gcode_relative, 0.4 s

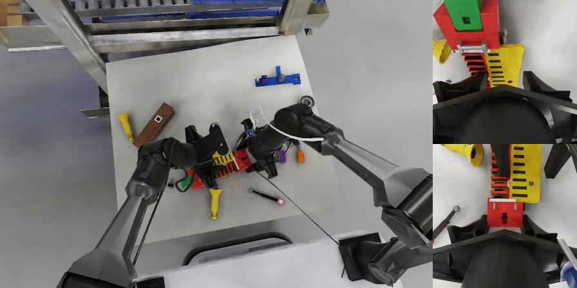R 308 -31 20, -10 37 -92, 98 21 -2, 50. L 321 52 44, 9 -50 -86, 98 17 0, 52. Camera 161 84 750, 27 -6 -96, -19 -98 1

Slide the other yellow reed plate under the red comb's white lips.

T1 G91 G1 X-0.9 Y0.2 Z-0.1 A0.0 B0.0 C0.5 S8.2
T2 G91 G1 X-13.2 Y-2.6 Z0.6 A0.0 B-0.2 C0.5 S58.6
